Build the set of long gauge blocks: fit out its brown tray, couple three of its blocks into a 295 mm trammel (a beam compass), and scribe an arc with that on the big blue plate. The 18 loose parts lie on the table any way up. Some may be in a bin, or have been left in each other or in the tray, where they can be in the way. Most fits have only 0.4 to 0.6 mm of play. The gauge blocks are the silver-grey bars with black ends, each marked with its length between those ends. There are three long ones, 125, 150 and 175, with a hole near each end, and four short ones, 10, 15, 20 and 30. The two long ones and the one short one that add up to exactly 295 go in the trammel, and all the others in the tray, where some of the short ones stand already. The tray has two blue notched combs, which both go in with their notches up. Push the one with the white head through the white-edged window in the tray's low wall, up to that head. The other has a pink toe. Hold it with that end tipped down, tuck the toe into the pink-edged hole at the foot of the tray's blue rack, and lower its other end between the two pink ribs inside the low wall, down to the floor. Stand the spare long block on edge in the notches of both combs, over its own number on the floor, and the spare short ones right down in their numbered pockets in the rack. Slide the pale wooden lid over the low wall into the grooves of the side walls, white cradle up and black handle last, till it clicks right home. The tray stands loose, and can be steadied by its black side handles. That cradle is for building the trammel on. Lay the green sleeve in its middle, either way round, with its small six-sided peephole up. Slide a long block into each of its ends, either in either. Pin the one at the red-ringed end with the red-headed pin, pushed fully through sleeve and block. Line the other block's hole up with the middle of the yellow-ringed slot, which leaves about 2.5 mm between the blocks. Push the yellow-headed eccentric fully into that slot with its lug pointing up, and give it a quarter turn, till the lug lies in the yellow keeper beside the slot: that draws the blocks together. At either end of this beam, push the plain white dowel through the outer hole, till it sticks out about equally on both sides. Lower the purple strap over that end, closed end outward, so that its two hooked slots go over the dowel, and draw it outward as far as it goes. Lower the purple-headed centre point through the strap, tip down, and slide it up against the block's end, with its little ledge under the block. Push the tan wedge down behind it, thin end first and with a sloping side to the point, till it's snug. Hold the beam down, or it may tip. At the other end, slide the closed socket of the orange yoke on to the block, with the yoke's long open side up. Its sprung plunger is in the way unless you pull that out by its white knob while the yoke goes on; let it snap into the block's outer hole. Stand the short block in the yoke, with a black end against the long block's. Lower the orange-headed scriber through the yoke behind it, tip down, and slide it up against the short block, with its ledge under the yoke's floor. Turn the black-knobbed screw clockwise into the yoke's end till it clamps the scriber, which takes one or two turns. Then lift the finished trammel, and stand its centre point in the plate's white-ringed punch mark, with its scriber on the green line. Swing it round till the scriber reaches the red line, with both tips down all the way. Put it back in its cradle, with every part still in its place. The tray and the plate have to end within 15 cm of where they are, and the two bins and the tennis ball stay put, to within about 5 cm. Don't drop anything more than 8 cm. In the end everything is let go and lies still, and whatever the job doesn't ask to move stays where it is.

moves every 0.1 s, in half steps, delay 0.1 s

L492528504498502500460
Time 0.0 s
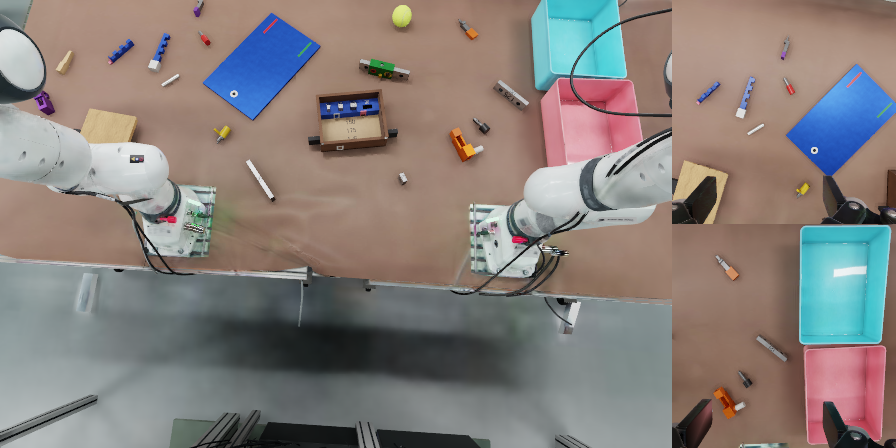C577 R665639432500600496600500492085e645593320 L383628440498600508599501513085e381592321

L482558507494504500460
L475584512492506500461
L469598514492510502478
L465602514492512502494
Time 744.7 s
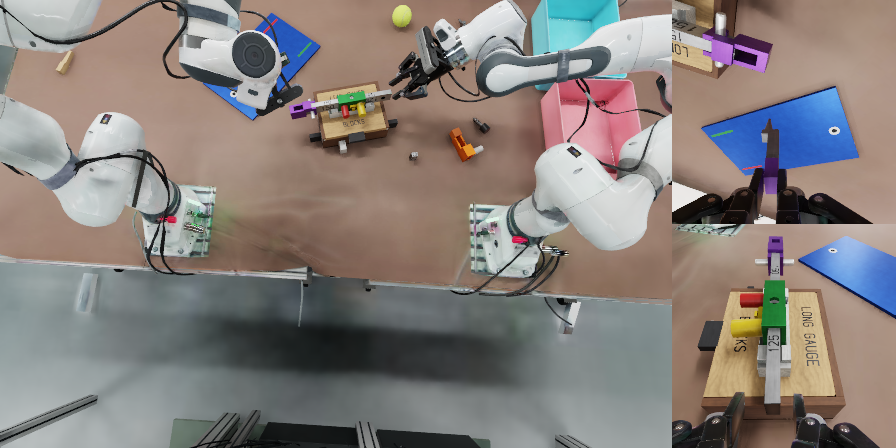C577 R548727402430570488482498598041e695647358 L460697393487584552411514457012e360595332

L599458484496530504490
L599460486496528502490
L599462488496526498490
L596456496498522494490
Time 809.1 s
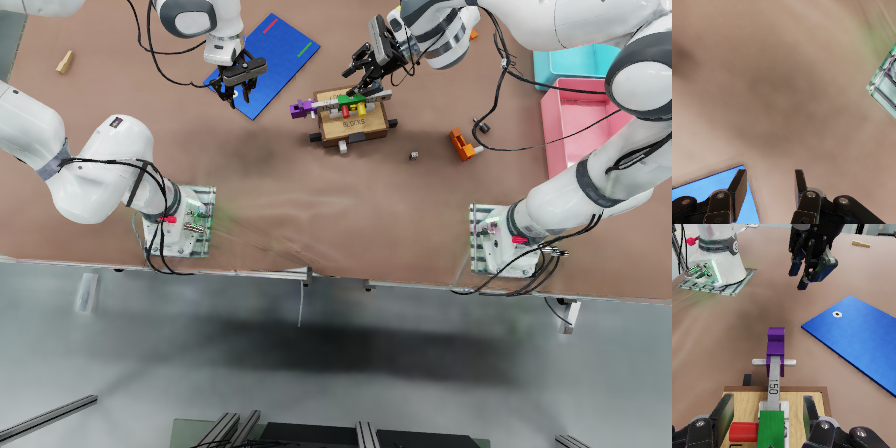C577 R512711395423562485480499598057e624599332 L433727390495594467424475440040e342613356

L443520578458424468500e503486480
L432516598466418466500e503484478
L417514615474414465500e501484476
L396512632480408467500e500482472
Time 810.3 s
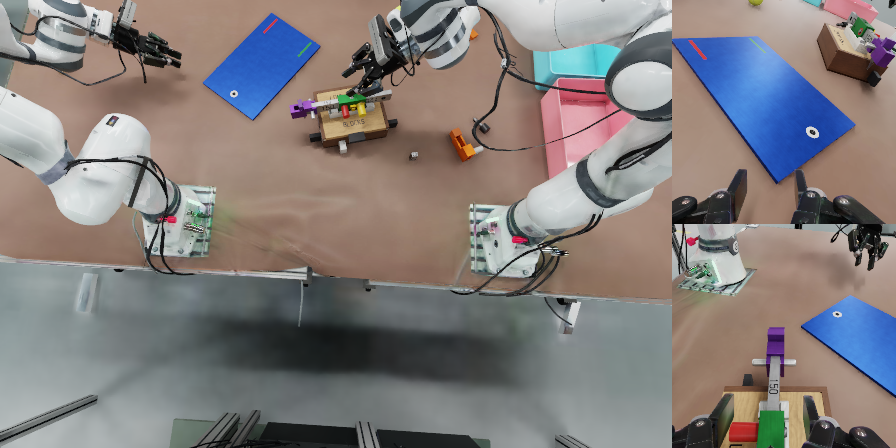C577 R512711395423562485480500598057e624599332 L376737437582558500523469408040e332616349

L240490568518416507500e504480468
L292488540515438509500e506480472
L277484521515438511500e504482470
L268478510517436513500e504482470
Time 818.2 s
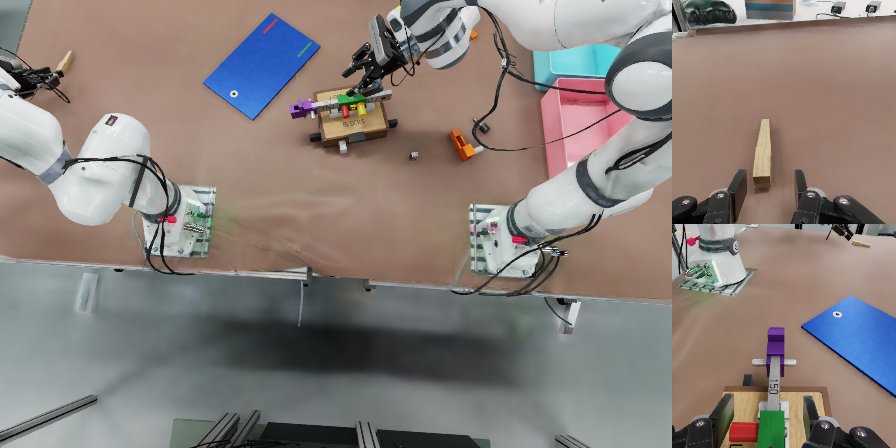C577 R512711395423562485480500598057e624599332 L267750435522557579596500473040e320624341

L482524541506496500500
L482524541506496500500
L483524543506496500500
L483526545504496500500
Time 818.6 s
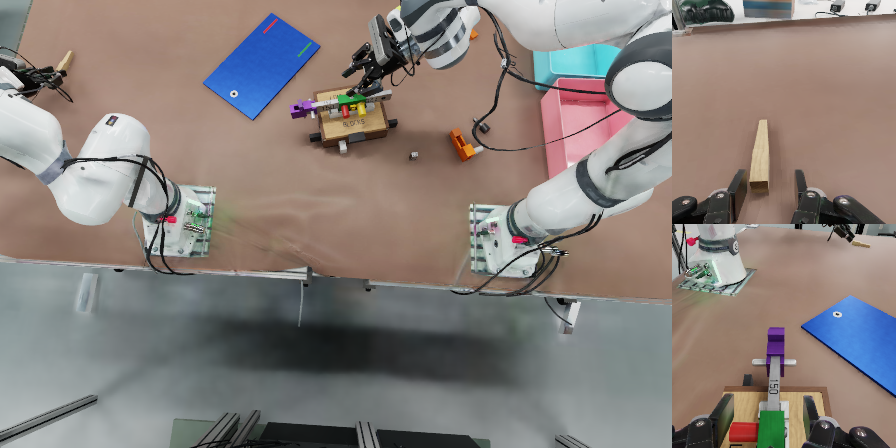C577 R512711395423562485480500598057e624599332 L268752437522557579596500473040e319626342

L482524541504496500500
L482522537504494500500
L482518533504494500500
L482516529504494500500
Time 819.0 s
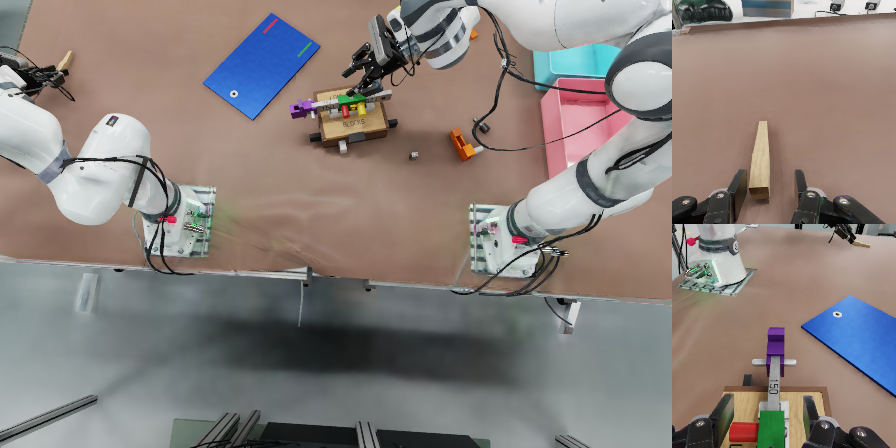C577 R512711395423562485480500598057e624599332 L268753439523557579596500472040e318627343

L482514527504494500500
L482514527504494500500
L485514525504496500500
L489512519
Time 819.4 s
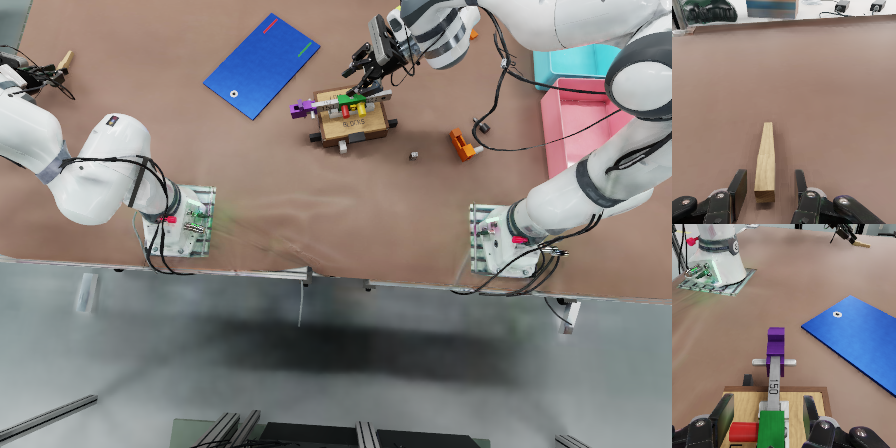C577 R512711395423562485480500598057e624599332 L267754441521556580597500474040e318628344

L493508510
L496502502
L498496498
L502492496
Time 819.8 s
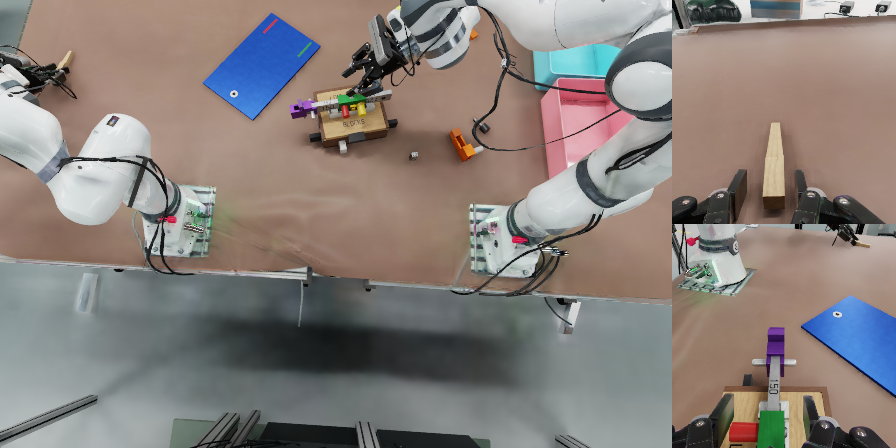C577 R512711395423562485480500598057e624599332 L265756443521555581597500475040e316631345

L502492496
L504494496
L504494496
L504494496
L504494496
L504494494
L504494494
L506496494
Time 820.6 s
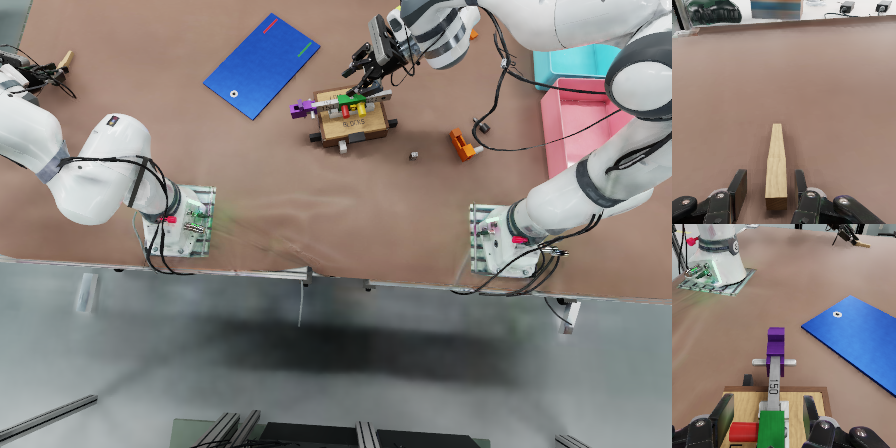C577 R512711395423562485480500598057e624599332 L265756444521555581597501475040e316631345

L506498494
L506500494
L506500496
L504500496
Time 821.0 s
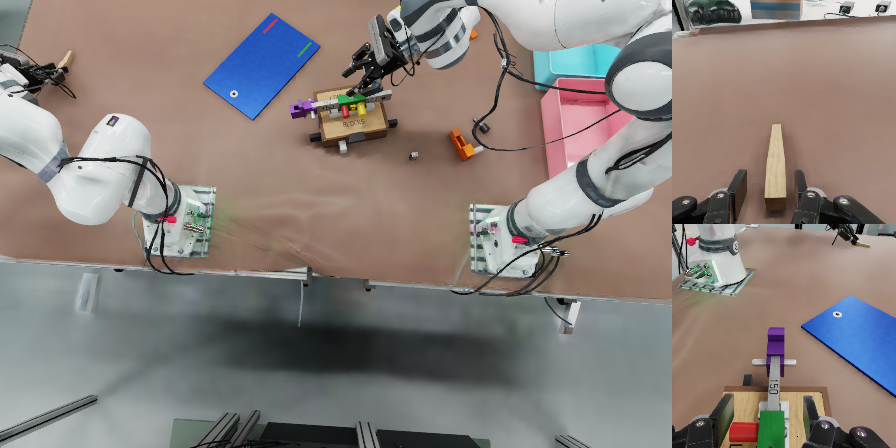C577 R512711395423562485480500598057e624599332 L265755443521555581597501475040e317631345

hold
hold
hold
hold
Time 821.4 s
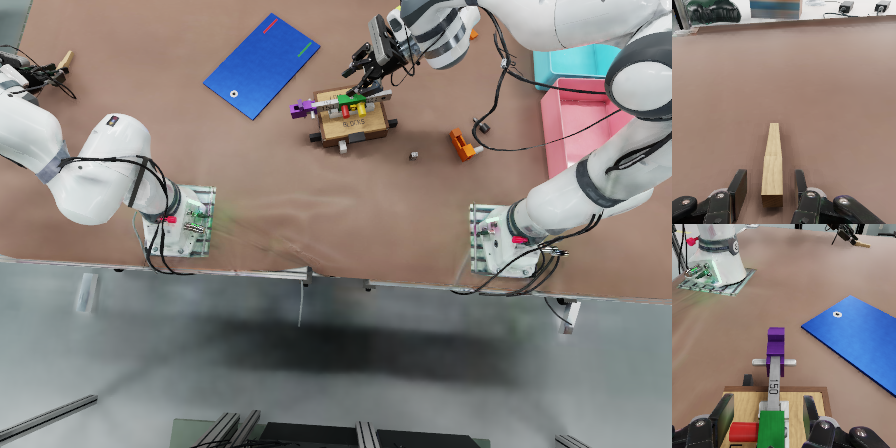C577 R512711395423562485480500598057e624599332 L266755443521555581597500475040e317630344

hold
L500500502500500500460
L500500502500500500460
L500500502500500500462
L500500502500500500478
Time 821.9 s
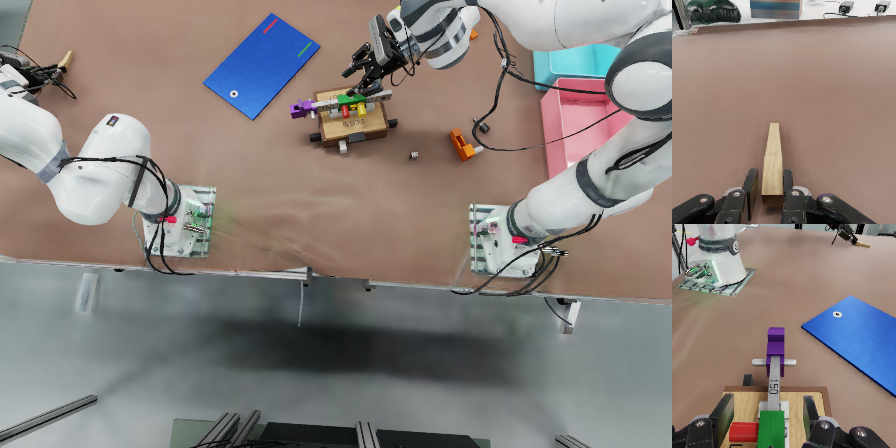C577 R512711395423562485480500598057e624599332 L266755443521555581597500475019e317630344

L500500502500500500484
L500500502500500500484
L500500502500500500484
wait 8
L500480500
L500460500
L500426500
L504400498
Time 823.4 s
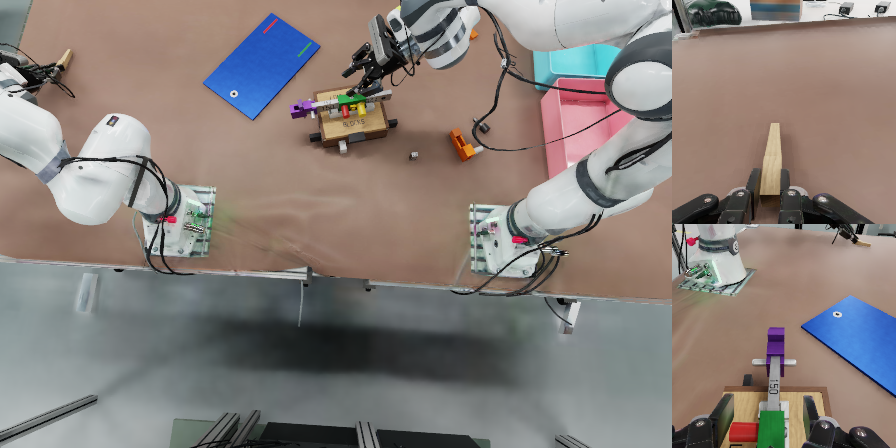C577 R512711395423562485480500598057e624599332 L265753443520555581597502475016e318629344

L508378496
L513370491
L517370487496502494490
L519374485494502494490
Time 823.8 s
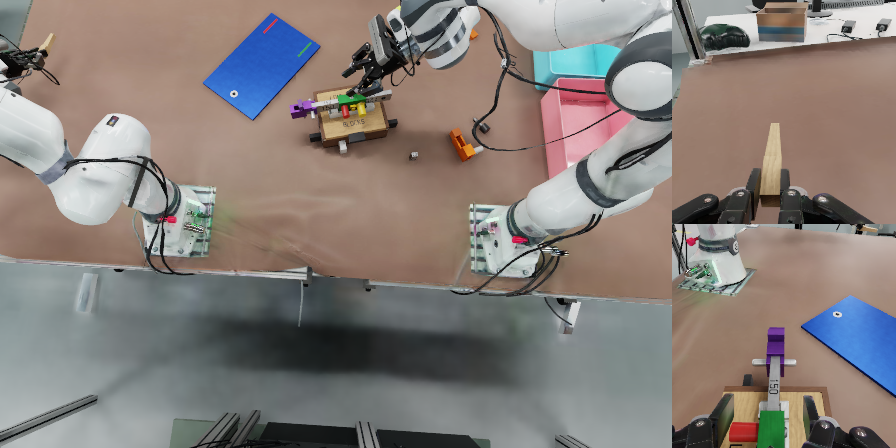C577 R512711395423562485480500598057e624599332 L263736445518553583597503476016e324620342

L519416483494504494490
L517458481492504494490
L515492481492504494490
L513512483492504494490
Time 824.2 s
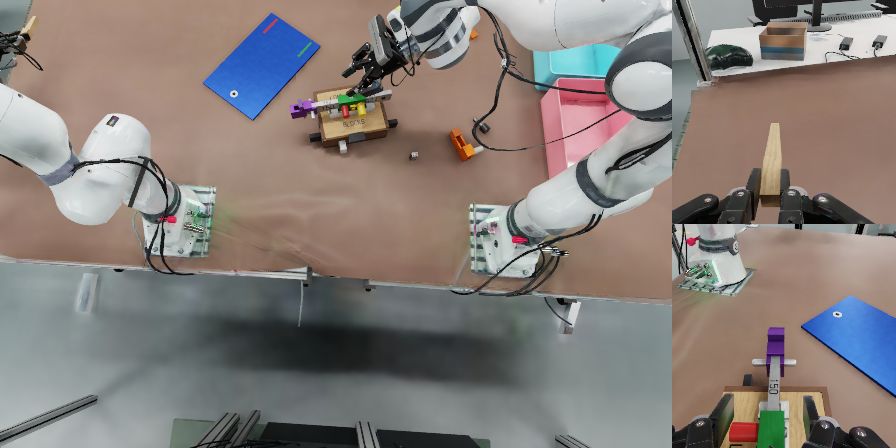C577 R512711395423562485480500598057e624599332 L264721445518553583597504477016e331613339

L509514485494504494490
L505512488494504494490
L501506490496504496490
L498504494
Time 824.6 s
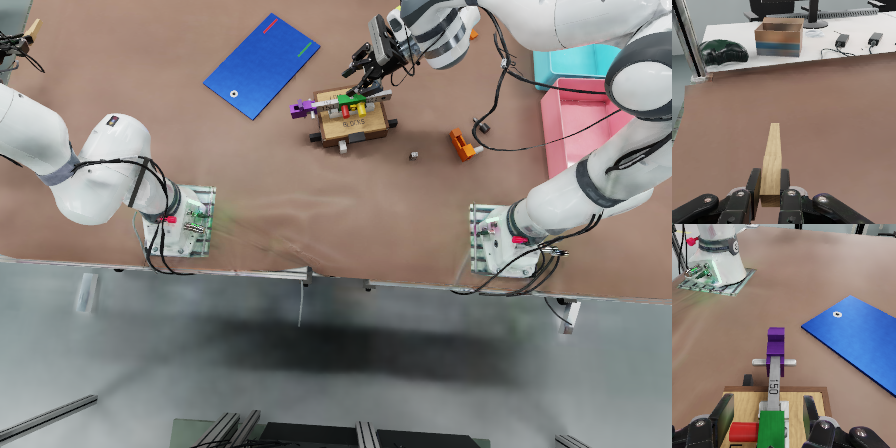C577 R512711395423562485480500598057e624599332 L266722443520554582597502475016e331612339

hold
L496500502
L496498504
L496498506
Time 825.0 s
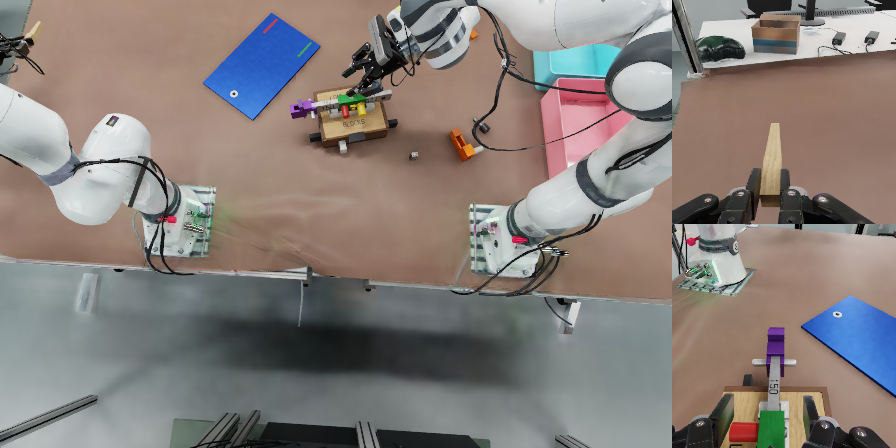C577 R512711395423562485480500598057e624599332 L266723442521555581597501474016e331612339

L496498506
L496500504
L496500504
L498502504
L498502504
L498504504
L506504506e500502504
L525502517496506500490e507498510
L558498531492514502490e519492517
